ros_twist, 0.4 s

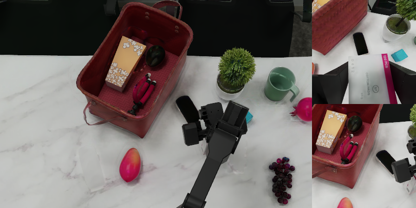R 389 -295 167, 57 -6 -82, -11 -99 -1, 57. Camera -27 14 1504, 37 -12 -92, -32 -95 0

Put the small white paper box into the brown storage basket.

twist: {linear: {x: 0.101, y: 0.116, z: 0.195}, angular: {x: 0.05, y: -0.18, z: -0.26}}
gripper: {position: 0.052}
